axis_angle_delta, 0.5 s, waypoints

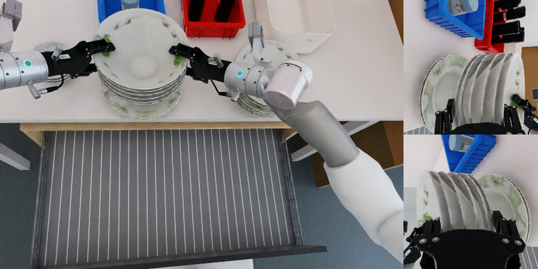R 521 124 151, 50 68 -53, -20 -51 -84, 64. L 520 297 150, 51 -68 -53, 20 -50 84, 64. Camera 150 195 728, 32 -18 -93, -5 -98 17

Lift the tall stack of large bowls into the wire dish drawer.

right position: -0.6 -0.5 0.1; rotation: 0.97 0.10 0.21 0.3; gripper: 4.5
left position: -0.5 -0.6 0.2; rotation: -0.88 -0.46 0.09 0.6; gripper: 4.5
